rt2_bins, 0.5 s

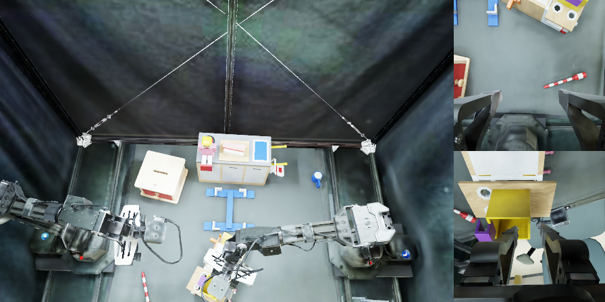R -137 5 180, -45 21 -87, -44 -90 1, 26. L -36 236 287, -1 -26 -97, -100 0 1, 65. Camera -214 14 1245, 44 -1 -90, 2 -100 2

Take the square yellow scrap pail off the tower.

0 122 131 116 128 128 128 156 128 128 128 128 128 128 0
